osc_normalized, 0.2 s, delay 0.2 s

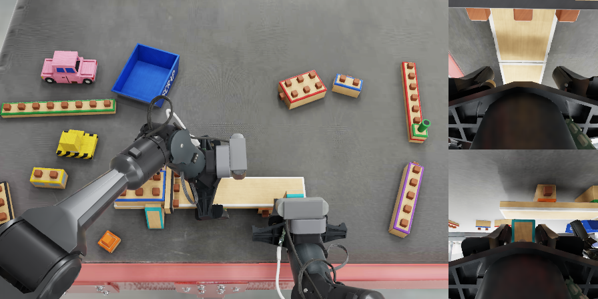R 265 -167 85, 85 -1 -53, 0 100 -1, 31. L 318 -35 51, 0 -42 -91, 100 -1 0, 85. Camera -6 -4 840, 46 -5 -88, -4 -100 3

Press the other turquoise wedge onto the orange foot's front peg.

[0.000, 0.000, 0.000, 0.000, 0.000, 0.000, 1.00, 0.002, -0.012, -0.019, 0.005, -0.002, -0.002, -1.00]
